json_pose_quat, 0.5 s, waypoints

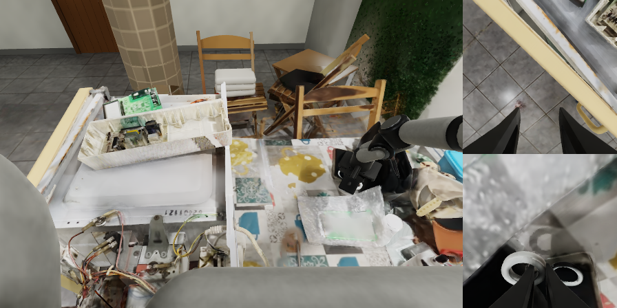R 515 -340 54, 7 -13 -99, 63 78 -6, 10. L 415 483 430, 27 -21 -94, -62 -78 0, 36. Base. Camera 66 58 649, 69 -1 -72, -1 -100 1
{"right": {"position": [0.515, -0.340, 0.054], "rotation": [0.054, 0.331, 0.941, -0.053], "gripper": 0.010}, "left": {"position": [0.415, 0.483, 0.430], "rotation": [0.054, 0.930, -0.324, 0.162], "gripper": 0.036}, "base": [0.000, 0.000, 0.000]}

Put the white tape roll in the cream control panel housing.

{"right": {"position": [0.506, -0.260, 0.184], "rotation": [0.049, 0.290, 0.952, -0.080], "gripper": 0.000}}
